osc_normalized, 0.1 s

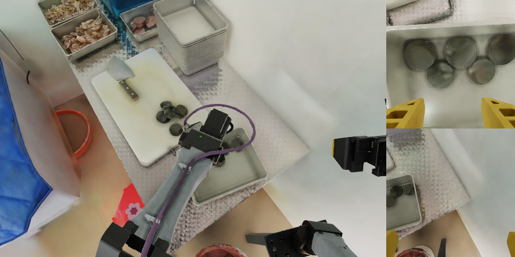R 176 -279 357, 63 -14 -76, -15 -99 5, 93. L 296 6 100, 23 -9 -97, 11 -99 12, 46. Camera 93 85 750, 43 -10 -90, -22 -97 0

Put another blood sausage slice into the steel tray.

[0.000, 0.000, 0.000, 0.000, 0.000, 0.000, -1.00, 0.102, 0.017, 0.018, 0.011, 0.008, 0.007, -0.37]
